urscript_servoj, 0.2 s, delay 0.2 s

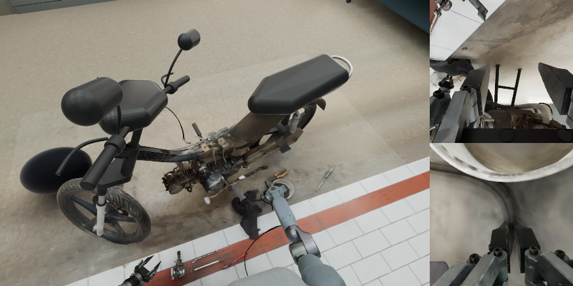R joints -39 72 22 39 91 -15 44, 508 -409 20, 24 -12 -96, -94 -26 -21, 8. L joints 36 -3 64 -97 129 25 -9, 294 337 240, 51 -55 -67, 73 68 0, 49. Camera 112 74 1493, 53 -14 -83, -26 -96 0
servoj([-0.6817, 1.2634, 0.3824, 0.6734, 1.5846, -0.2611, 0.7668]) # right
rq_move(235) # right
servoj([0.6341, -0.0469, 1.1098, -1.6843, 2.2443, 0.4400, -0.1568]) # left
rq_move(132) # left

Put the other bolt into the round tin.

servoj([-0.7361, 1.2960, 0.4095, 0.7625, 1.5960, -0.1815, 0.8243]) # right
rq_move(255) # right
rq_move(130) # left
